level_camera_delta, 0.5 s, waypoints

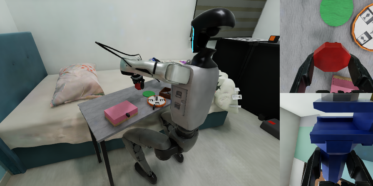R 96 251 957, -76 -50 42, -55 83 0, 40. L -5 364 740, 11 91 39, 70 20 -68, 58. Camera 563, 0 49 87, 100 0 0

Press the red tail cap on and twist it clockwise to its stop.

R500500500500500500460 L542400567568507477459
